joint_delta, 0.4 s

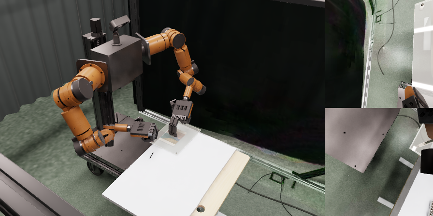R joints 120 -85 -20 73 -61 -99 -55, 281 -109 35, 6 29 -96, -98 19 0, 0, tips -95 -86 135, -86 -95 128, -43 -75 98, -37 -90 42, -19 -109 34. L joints -96 -77 -83 99 -63 -59 -112, 339 156 32, -9 41 -91, 72 -61 -35, 151, tips -95 46 167, -184 204 101, -160 228 98, -37 91 43, -18 109 35. Camera 1210 -1358 1351, -46 68 -56, 83 56 0

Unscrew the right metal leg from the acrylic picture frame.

R574626455581429629567500t500500500i500500500r500500500l500500500 Lt501500500i500500500m500500500r500500500l500500500
